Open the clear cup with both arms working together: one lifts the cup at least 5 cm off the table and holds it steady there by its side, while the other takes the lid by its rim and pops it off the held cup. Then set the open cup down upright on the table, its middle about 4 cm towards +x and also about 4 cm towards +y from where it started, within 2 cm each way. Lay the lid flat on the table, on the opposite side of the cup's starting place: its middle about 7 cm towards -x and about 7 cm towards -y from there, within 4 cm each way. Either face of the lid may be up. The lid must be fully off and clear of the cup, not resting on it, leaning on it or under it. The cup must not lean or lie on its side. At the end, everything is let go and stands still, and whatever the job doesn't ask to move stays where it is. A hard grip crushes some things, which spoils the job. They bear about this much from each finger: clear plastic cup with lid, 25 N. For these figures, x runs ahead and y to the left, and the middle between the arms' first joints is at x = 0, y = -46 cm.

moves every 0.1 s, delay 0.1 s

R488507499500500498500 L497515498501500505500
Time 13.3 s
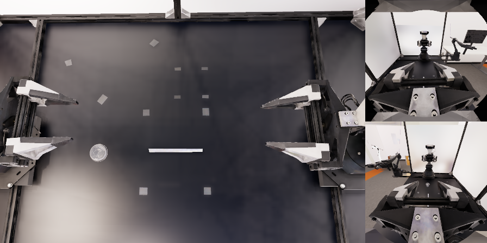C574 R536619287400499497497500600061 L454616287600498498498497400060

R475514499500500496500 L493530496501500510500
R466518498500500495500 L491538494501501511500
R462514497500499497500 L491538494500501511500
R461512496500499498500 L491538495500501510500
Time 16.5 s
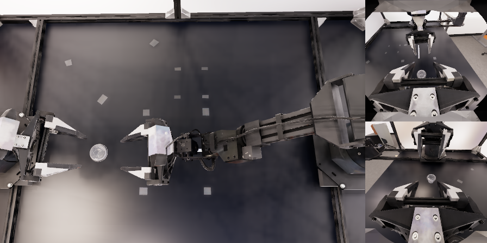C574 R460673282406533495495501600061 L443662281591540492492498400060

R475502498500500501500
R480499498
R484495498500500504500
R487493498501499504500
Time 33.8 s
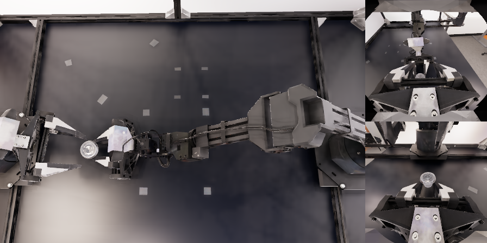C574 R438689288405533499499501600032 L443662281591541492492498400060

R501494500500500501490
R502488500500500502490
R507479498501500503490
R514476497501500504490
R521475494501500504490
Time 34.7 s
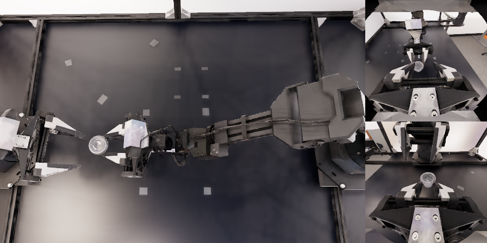C574 R449676288404526500501502600032 L443662281591541492492498400060

R514498489500498501490
R509499491
R507500491501499501490
R508501491
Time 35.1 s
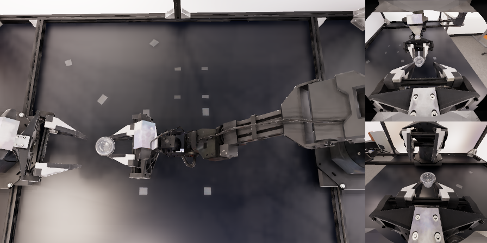C574 R452674287403525500500502600032 L443662281591541492492498400060

R509502491501498501490
R509501492
R508502492500499501490
R506503492
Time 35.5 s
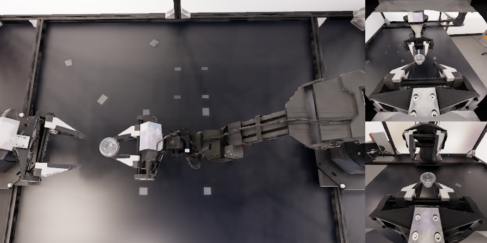C574 R455673287403523500500501600032 L443662281591541492492498400060

R503503493
R502503492
R501504493
R501504493
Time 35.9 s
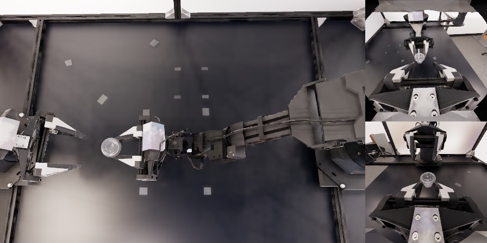C574 R456673286403523500501502600032 L443662281591541492492498400060

R500505493
R500505494
R501505496
R501505499
R500504500
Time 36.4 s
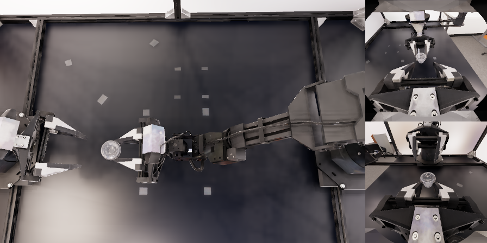C574 R456673285403522499500502600032 L443662281591541492492498400060

R501505501
R501505501
R500504500
R501504500
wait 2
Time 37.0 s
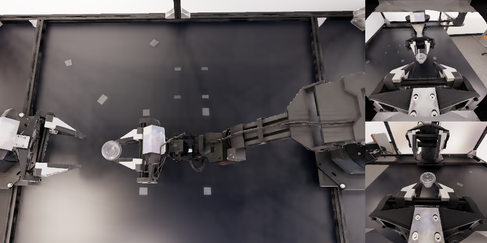C574 R456674285403523499500502600032 L443662281591541492492498400060

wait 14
R500499500500499501505
hold
hold
hold
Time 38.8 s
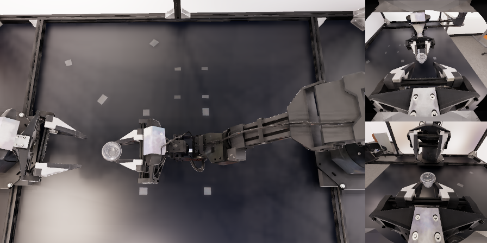C574 R456674284403523498498501600032 L443662281591541492492498400060

hold
hold
R500502501
hold
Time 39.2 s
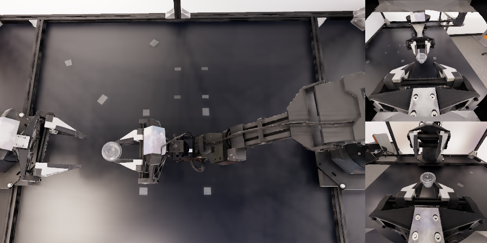C574 R456674284403523498498501600032 L443662281591541492492498400060

hold
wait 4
L509506503500499502500
L519511507501499503500
L526512506501499503500
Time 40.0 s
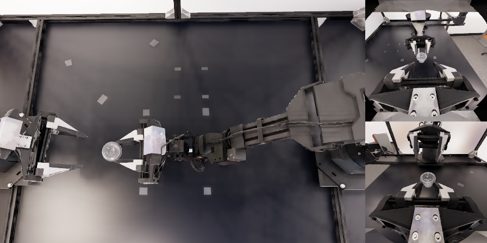C574 R456674284403523498498502600032 L444664282590543493493497400060

L526509503
L523506499501501500500
L518503500
L515501500500499500500
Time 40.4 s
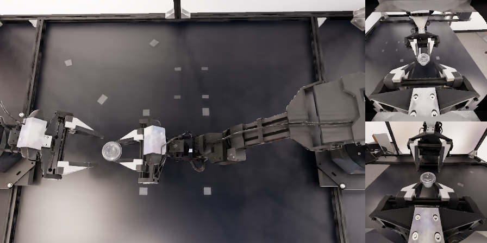C574 R456674284403523498499502600032 L451669283588547494494498400060

L514500500500499501500
L512500499
L511500499501500500500
L508498498
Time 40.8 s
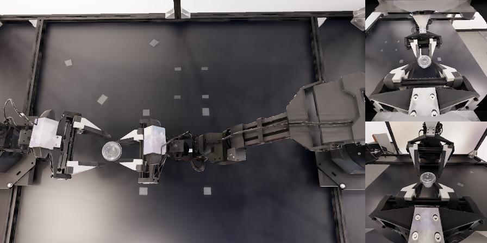C574 R456674284403523498499502600032 L455671284587549495496498400060

L508498498500500500500
L509498497500500501500
L508499496
L506498496
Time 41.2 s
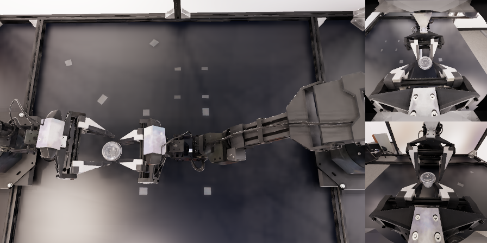C574 R456674284403523498499502600032 L457672284586551497497498400060

R499498500 L504497497
L503495497
L503494497
L503495497
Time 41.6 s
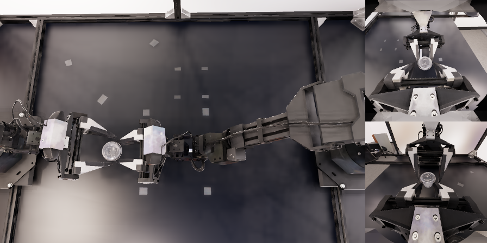C574 R456674284403523498499502600032 L458672284586551496497498400060

L502495497
L502496499
L501498500
hold
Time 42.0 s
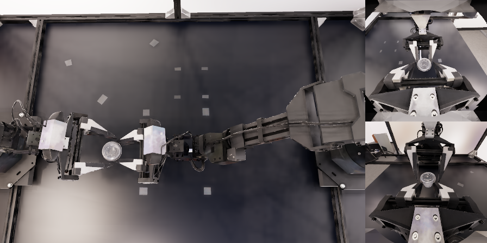C574 R456674284403523498499502600032 L458671283586550496496499400060

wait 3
R500500500500500500490 L500500500500499501493
L500500500500499501493
L500500500500500500486
L500500500500500500486
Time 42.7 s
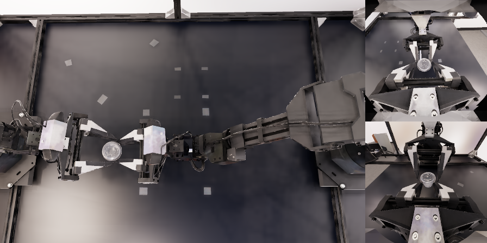C574 R456674284403523498499502600032 L458671283586550496496499400050

L500500501500500500489
L499501500500500501493
L500501500500500500494
L500500501500499500494
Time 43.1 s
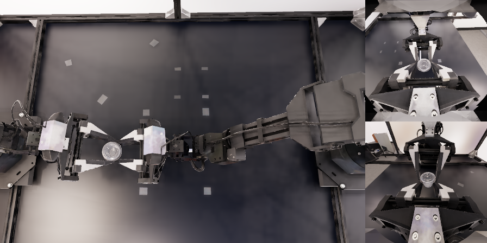C574 R456674284403523498498501600032 L458671283586550496496499400046

L500501501500499500504
hold
hold
hold
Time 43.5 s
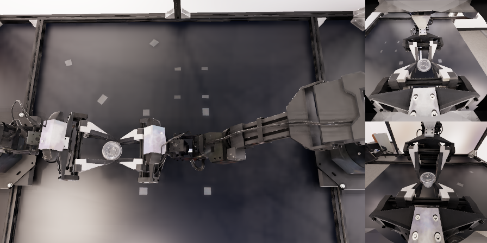C574 R456674285403523498499501600032 L458671283586550497497499400046

hold
hold
hold
hold
R500500499501500500505
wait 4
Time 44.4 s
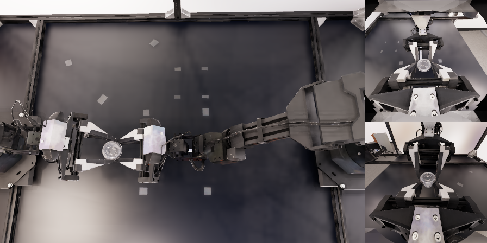C574 R456674285403523498499501600032 L458671283586550497497499400046

R499498500 L499499499504501500500
R499498498 L499498500509501500500
L500497499511500500500
R500499498 L499497500511499500500
R500500498 L500498500506499500500
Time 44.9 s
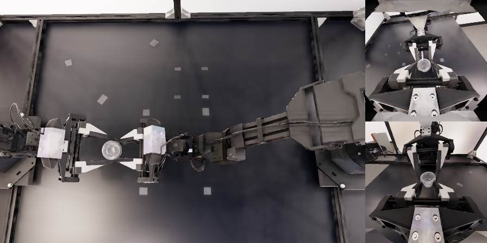C574 R456674285403523499499501600032 L458670284587550502496511401046

hold
hold
hold
hold
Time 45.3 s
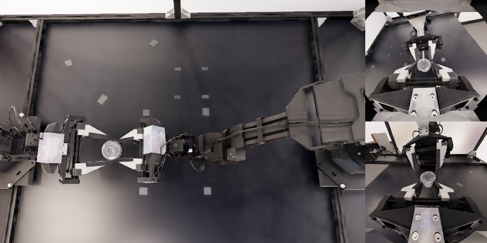C574 R456674285403523499499501600032 L458670284587550504496514401046

L500498500506500500500
L500496500512500499500
L499491499508499499500
L498487499503499500500
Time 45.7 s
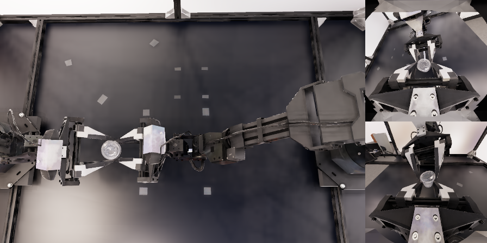C574 R456674285403522499499501600032 L458669283587549508495525403046

L495484493492499500500
R501502499 L493483487484499500500
R501502500 L495488488488499500500
L498494493494500500500
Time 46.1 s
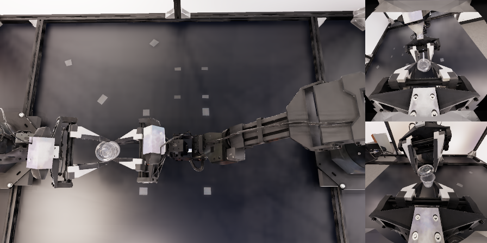C574 R456674285403522499499501600032 L456664281586550504497514401046

L501497497
L502498499
L502498499
L502499500
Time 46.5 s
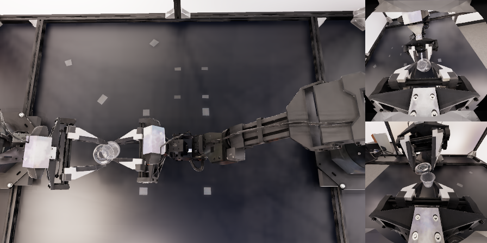C574 R456674285403522499499501600032 L455664280586550503496513401046

hold
hold
hold
hold
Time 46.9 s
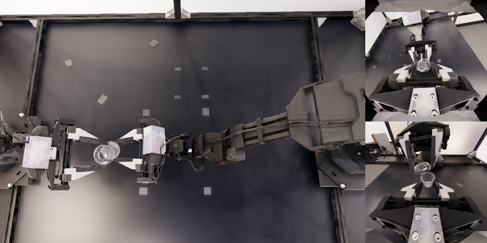C574 R456674285403522499499501600032 L456663280587550503496513401046

hold
R501502500
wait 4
R503500510 L503502487499500500500
R505500519500500499500 L506504474497501500500
R506500527 L507514466496503500500
R506497531499502498500 L507523467496503500500
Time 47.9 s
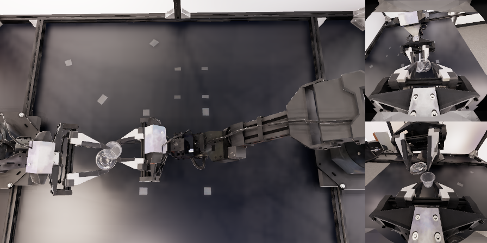C574 R457676287403524497497500600032 L458666274586551501497509400046

R504494526 L506524474498503500500
R503492520 L505528479499504499500
R503491516 L505533485499503499500
R502490514500501500500 L504532488499503499500
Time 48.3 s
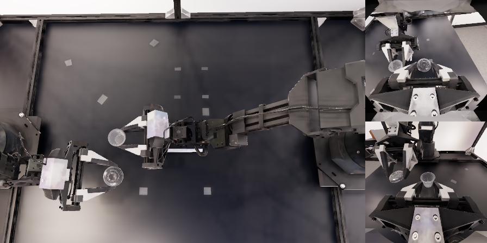C574 R459677294404526498498501600032 L460676268586551499496505400046

R501489511 L502529491499504499500
R500490508 L501525493498504499500
R500490505 L500520496498503499500
R500491505 L499511500
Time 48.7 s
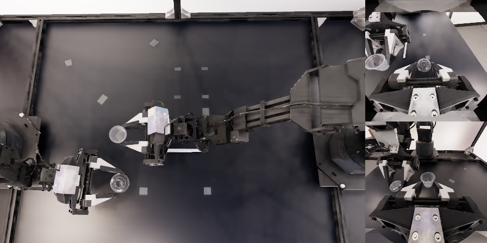C574 R459677295404527498498500600032 L461686265586551495493502400046

R500491505 L499509501499502500500
R499491505 L499509501498501500500
R500493505 L499508502
R500495504 L499504501499501499500
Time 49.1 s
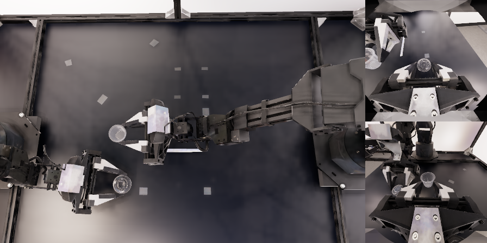C574 R459675296404526498499501600032 L462690265586551493492500400046

R500498503 L498505502
L498505502
L498505502
L498504502
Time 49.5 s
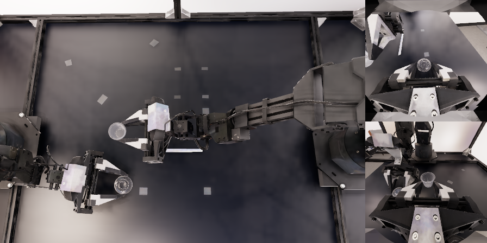C574 R459674296403526499499501600032 L462692264586551491490499400046

L498503502
L498501502
L498499502
L498498502500499500515
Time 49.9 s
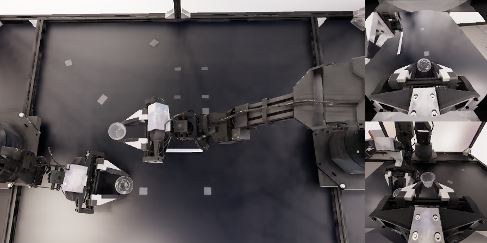C574 R459674297403526499499501600032 L462693264586550491490500400046

L497499503500499500515
L497499502500500500511
L497499502
L497499502
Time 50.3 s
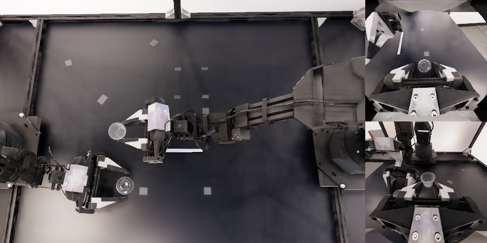C574 R459674297403526499499501600032 L462693264586550491490499400060

L497499502
L498498502
L499499501
hold
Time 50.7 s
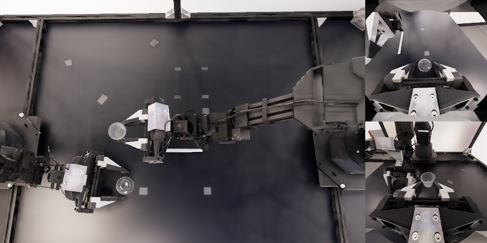C574 R459674297403526499499501600032 L462693265586550491490499400060

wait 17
L498491500500503500500
L496481498500507499500
R495501499 L493471495500509499500
R491501499500499499500 L490466491500510499500
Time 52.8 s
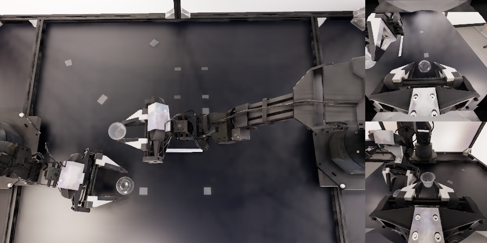C574 R459674297403526499499501600032 L461689265586549487486498401060

R491501499 L492475491501508500500
R487506499 L491477489501507500500
R482509499500499498500 L490474485501507500500
R483509499 L490475483501508500500
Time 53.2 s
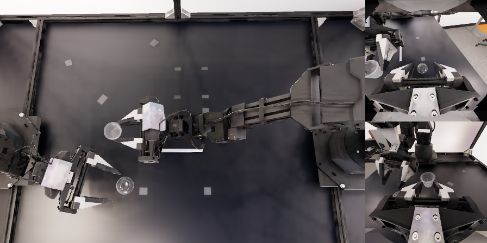C574 R455674297404527498498501600032 L458677262585548480478498403060

R477510499 L489475478501509500500
R470511498500499499500 L488474476501509501500
R472512497 L489477477500508501500
R469514496500499499500 L491477476499508500500
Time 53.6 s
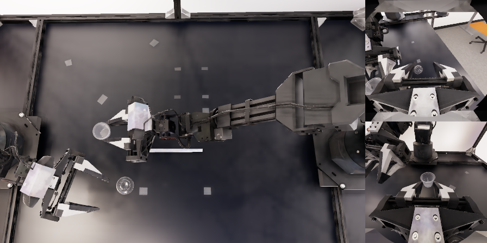C574 R447677297404528498498501600032 L453669256583549472469499405060

R465518495500498498500 L493475474499509499500
R473515494 L496480477499508499500
R478516494 L500487484499505499500
R479519494500498499500 L503493490
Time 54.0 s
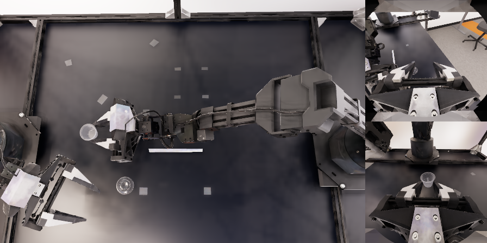C574 R437682298405530497498501600032 L450663251581548466463498407060

R482519494 L504494491
R487517493500498499500 L504495491
R492513494 L504496492
R495510494 L504495491
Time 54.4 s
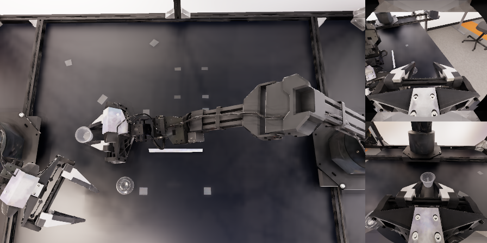C574 R433689297405532496497501600032 L450662251581547466462498407060

R496506494 L503497493
R497505495 L501500496
R497502495
R497499494
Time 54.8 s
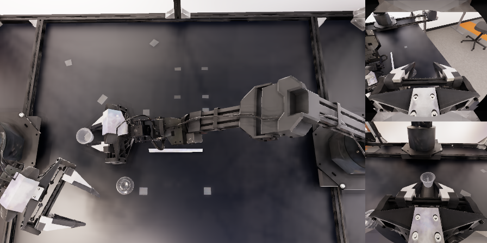C574 R433691297405532496496501600032 L451662249581547465461498408060

R497501494500499500528
R497500494500499500528
R498500494500499500518
R498499494
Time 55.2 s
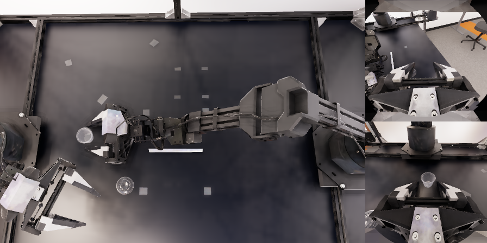C574 R433691297406533496496501600059 L451662249581547465461498408060

R498500496
R499501497
R499500498
R504492501
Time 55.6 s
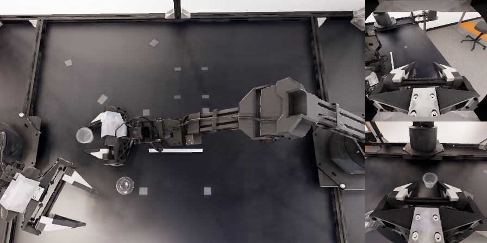C574 R432691296405532495496501600059 L451662249581547465461498408060

R509484501
R515473501
R516462502
R515461503
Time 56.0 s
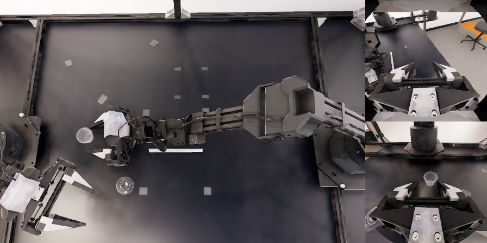C574 R435688295406534495495501600059 L451662249581547465461498408060

R511473502
R509478502
R509481503
R509481503
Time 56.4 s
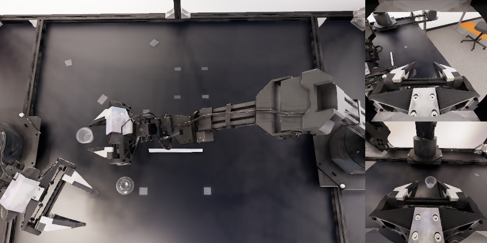C574 R439680295406533495495501600059 L451662249581547465461498408060

R508481504
R508484504
R507484504
R507486506
